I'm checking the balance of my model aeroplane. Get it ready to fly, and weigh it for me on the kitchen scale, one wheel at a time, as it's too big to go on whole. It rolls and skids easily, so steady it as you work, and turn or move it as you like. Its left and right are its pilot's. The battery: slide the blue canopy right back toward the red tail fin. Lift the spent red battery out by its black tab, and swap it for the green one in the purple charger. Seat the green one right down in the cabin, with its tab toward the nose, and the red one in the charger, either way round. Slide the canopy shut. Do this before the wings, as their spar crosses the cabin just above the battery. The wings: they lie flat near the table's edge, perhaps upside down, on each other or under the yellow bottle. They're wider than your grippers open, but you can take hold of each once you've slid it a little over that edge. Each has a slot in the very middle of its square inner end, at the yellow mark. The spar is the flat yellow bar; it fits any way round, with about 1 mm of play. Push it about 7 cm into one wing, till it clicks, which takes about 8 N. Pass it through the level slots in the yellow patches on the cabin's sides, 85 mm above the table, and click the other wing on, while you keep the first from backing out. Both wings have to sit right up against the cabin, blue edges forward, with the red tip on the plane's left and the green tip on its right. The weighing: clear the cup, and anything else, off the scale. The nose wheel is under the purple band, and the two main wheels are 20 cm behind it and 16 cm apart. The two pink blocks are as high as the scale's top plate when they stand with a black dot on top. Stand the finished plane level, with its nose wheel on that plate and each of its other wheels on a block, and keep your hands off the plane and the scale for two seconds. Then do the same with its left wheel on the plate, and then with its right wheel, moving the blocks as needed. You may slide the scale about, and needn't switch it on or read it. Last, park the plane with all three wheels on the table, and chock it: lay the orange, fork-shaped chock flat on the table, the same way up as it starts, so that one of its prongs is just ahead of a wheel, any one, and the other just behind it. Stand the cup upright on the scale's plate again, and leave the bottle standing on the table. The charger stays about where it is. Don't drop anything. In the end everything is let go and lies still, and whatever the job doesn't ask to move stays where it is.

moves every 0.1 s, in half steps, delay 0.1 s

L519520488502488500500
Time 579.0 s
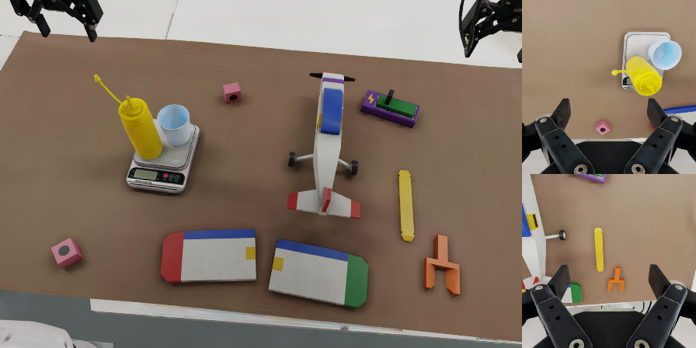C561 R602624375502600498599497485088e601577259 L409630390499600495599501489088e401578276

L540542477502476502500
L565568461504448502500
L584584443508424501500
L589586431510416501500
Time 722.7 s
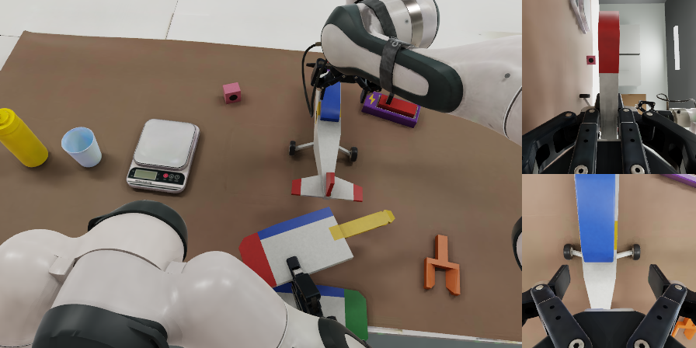C561 R545672392500600500600500490088e588588281 L516686302466500594500400500017e462607270

R483580535
R488590529
R492582521
R495570514
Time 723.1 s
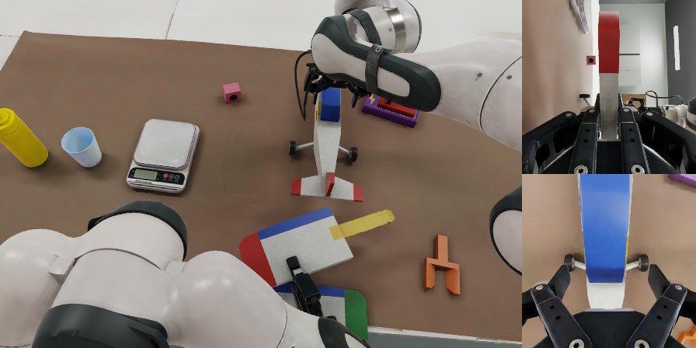C561 R543683395500600498600500490088e587592286 L516686302466500594500400500017e462607270

R497554508
R498544504
R500528504
R500518502
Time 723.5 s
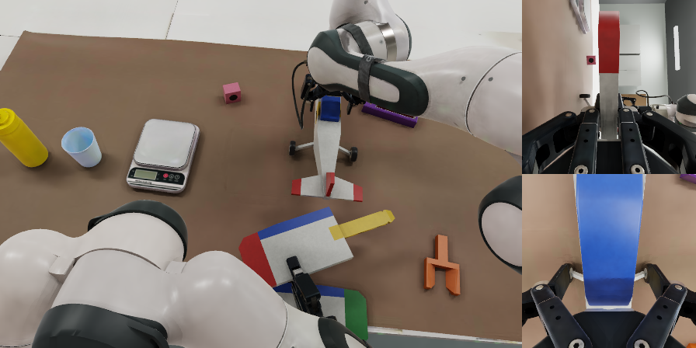C561 R543690396500600498600500491088e586594289 L516686302466500594500400500017e462607270

R502512502
R502510502
R502510502
R502510502
R502510502504502502460
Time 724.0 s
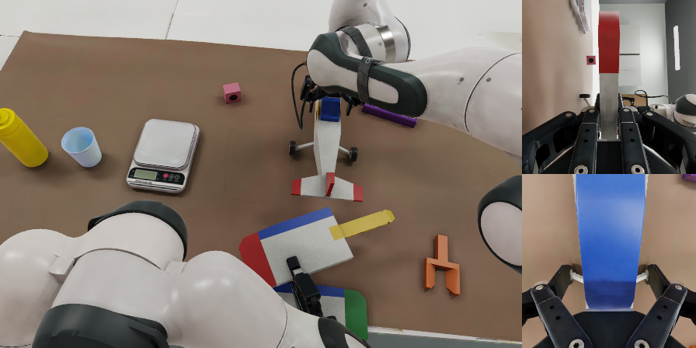C561 R542691396500600499600500490088e586594289 L516686302466500594500400500017e462607270

R504506500502500500460
R504502498502500500460
R504496498500500500460
R502494498500500500460
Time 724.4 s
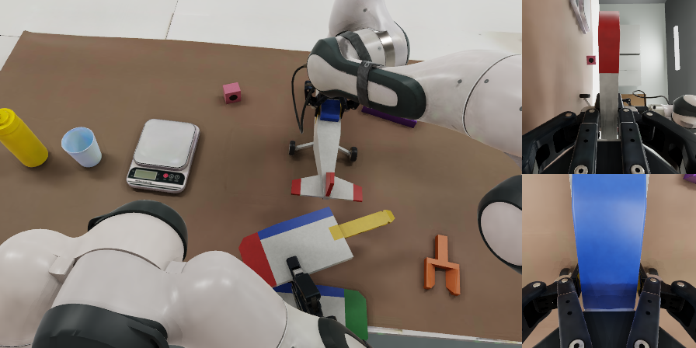C561 R543692397500600500599500490057e586594289 L516686302466500594500400500017e462607270

R502494498500500500460
R502496498500500500460
R502494498
R502494498
R502494500
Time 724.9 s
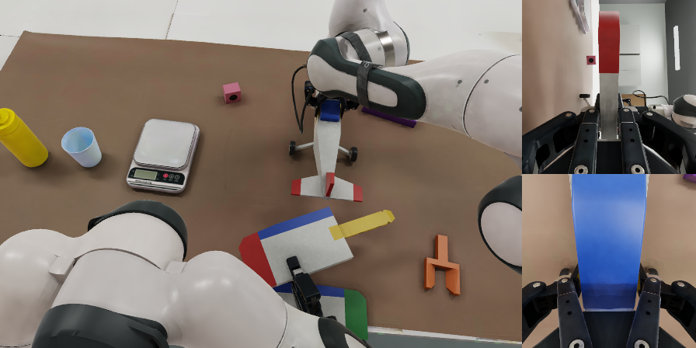C561 R543692396500600500599500490057e586594289 L516686302466500594500400500017e462607270

R500496500
R498496500
R498496500
R498496500
R498496500
R498496500
R498496500
R498496500
hold
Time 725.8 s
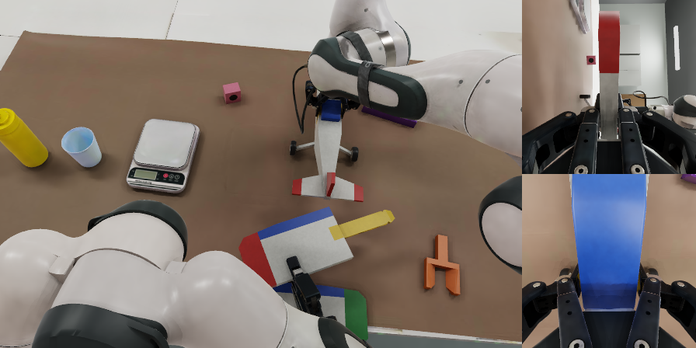C561 R543691396500600500599500490057e586594289 L516686302466500594500400500017e461607270

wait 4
R498480498 L474490500
R498458498 L446480502
R496454478500494500490 L395470488502500500490
R495458458500488502490 L350458476
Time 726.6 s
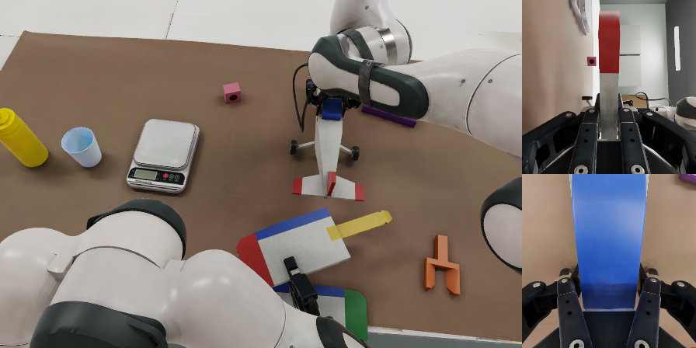C561 R543688396500600500599500490057e586592287 L512687301465500594500400500017e459605270

R494470418500464502490 L325452469506504500490
R495486380498442502490 L317452470506506500490
R493492362498434502490 L333460499506508500490
R495494360500436504490 L352470526504506500490
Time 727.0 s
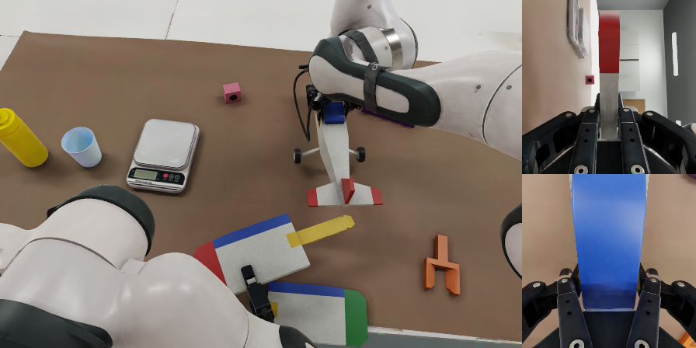C561 R542685384502600499599498513057e588587279 L488684296466499594500400499017e449595268

R499502388500454506490 L381482571
R502512416502470506490 L402490606
R504528452502486506490 L427502642498498498490
R500540478502492506490 L451510670
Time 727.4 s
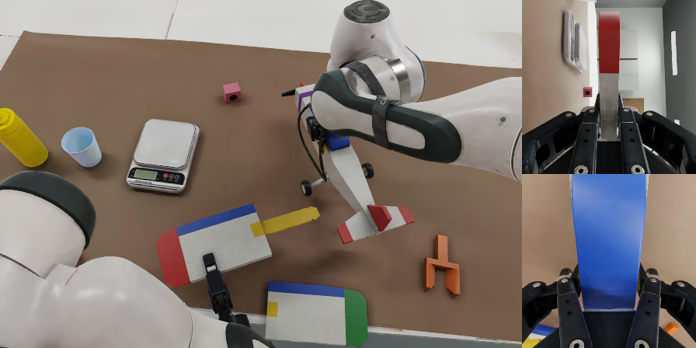C561 R542685369503600499595498532057e589581268 L473684307466499594500400499017e438587267

R498542494501496508490 L467518665
R494538504501498508490 L471524649498504504490
R491524509500498506490 L484526610498504506490
R489514511500500506490 L496524579498506506490
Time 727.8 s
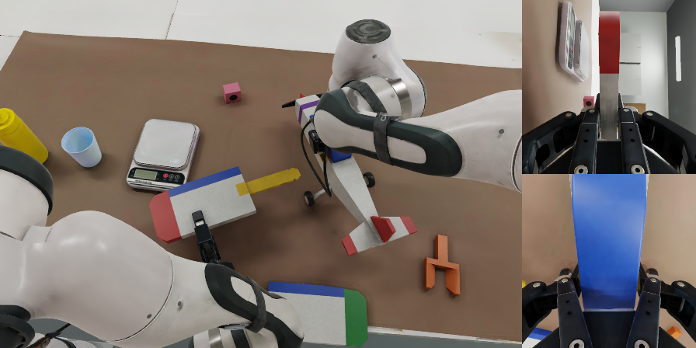C561 R543691367502600499594498533057e590580266 L466689331464501593497400500017e433585272

R487508513500498506490 L524516548498506506490
R487504513500498506490 L547512533498508504490
R487504513500498506490 L560508525498506504490
R487504513500498506490 L568506525498504504490
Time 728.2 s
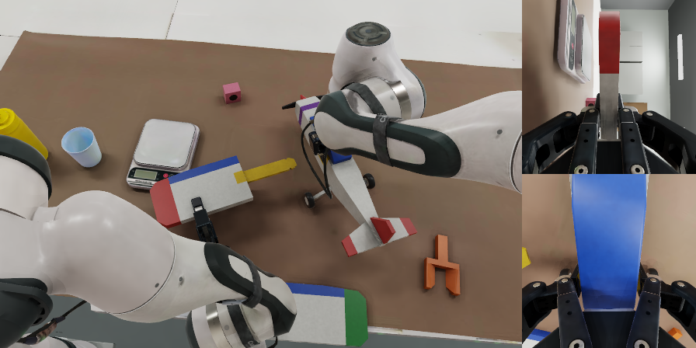C561 R543691367502600499594498533057e590580267 L467691336466501594497400500017e434586275

R487504513500500506490 L556504522
R491504511 L541502517500502506490
R493502509 L529500514502502506490
R494500504 L523496510503502508490
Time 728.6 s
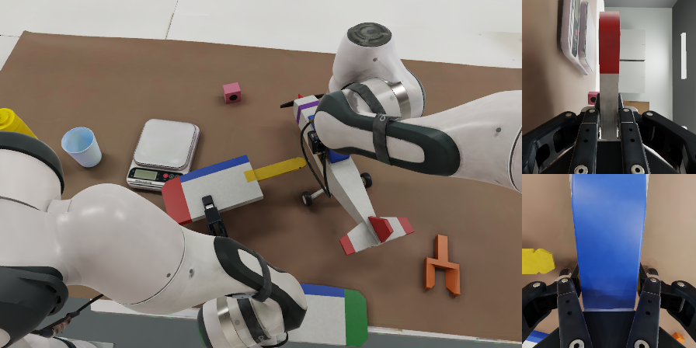C561 R542692368500600500594500533057e590580267 L472693338466503594497400502017e435588277

R496498504 L521492508503502508490
R496496500 L523492508502502506490
R500498500 L521492506502502506490
R500498498 L514496505
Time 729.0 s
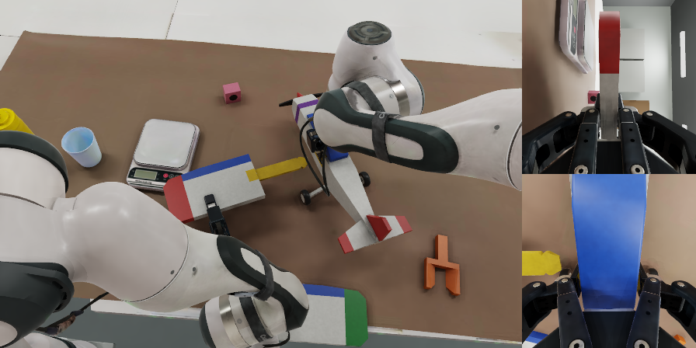C561 R542691369499600500594501533057e590581268 L473692339466501594499400501017e436588278

L508498501
hold
hold
hold
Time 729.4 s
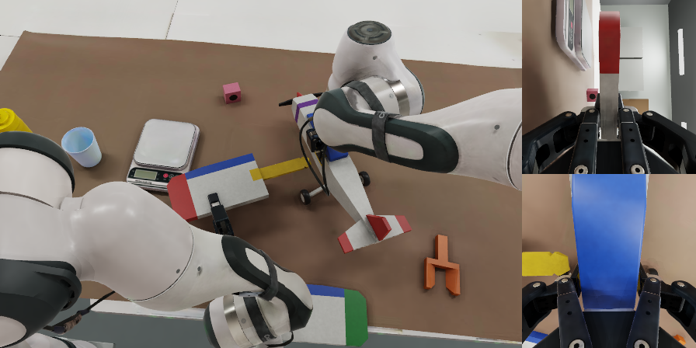C561 R542691369499600500594501533057e590581268 L474692339467500594500400500017e437589279

hold
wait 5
L506498504
L515496507
L523496510
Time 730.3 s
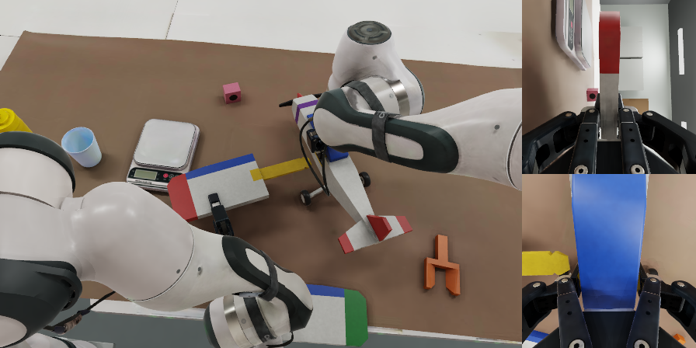C561 R542692368500600499594501533057e590581268 L475692339467500594500400500017e437589279

L527498512
L525500512
L523504508
L521508506
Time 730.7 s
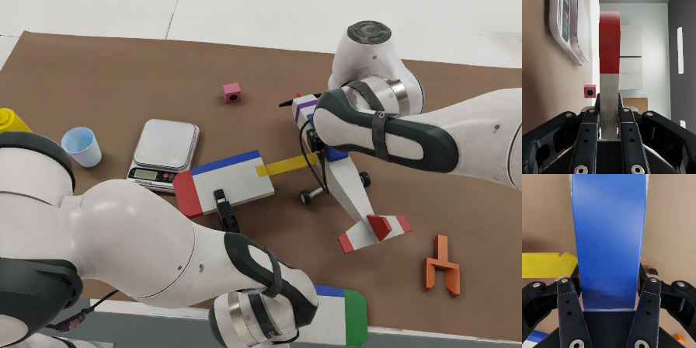C561 R542691368500600499594501533057e590581268 L478690341467500595500400500017e437589279

L518510505
L518510505
L518510505
L514510503
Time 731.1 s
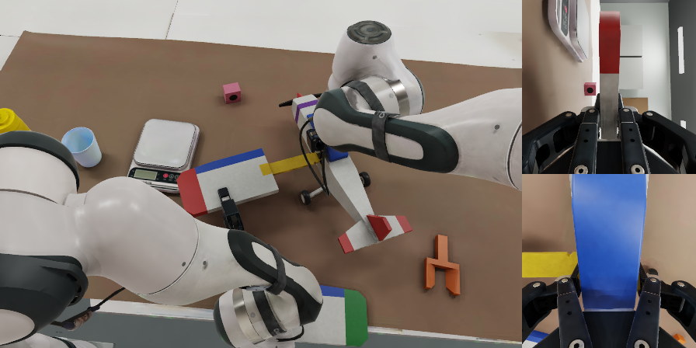C561 R542691368500600499594501533057e590581268 L480690342467500595500400500017e438590280

L510508501
L506508500
L504508500
L504506500
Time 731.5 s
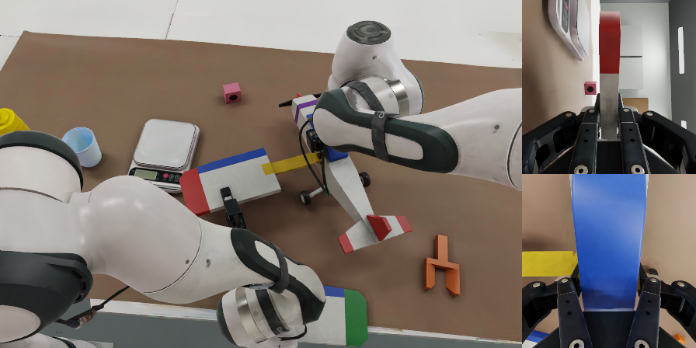C561 R542691368500600499594501533057e590581268 L481691342467500594500400500017e439591280

L504506500
L504506500
L504506500
L506504502
L510502503
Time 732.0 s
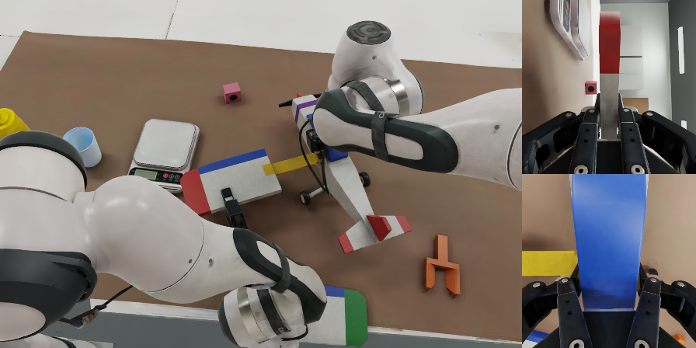C561 R542691368500600499594501533057e590581268 L482692342467500594500400500017e440592281

L512500505
L514500505
L510500503
L506500502
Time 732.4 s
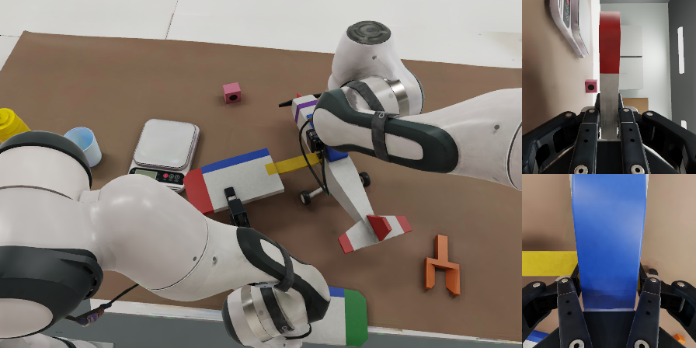C561 R542691368500600499594501533057e590581268 L484692343467500594500400500017e440592281

hold
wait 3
L510500503
L521500506
L531502510
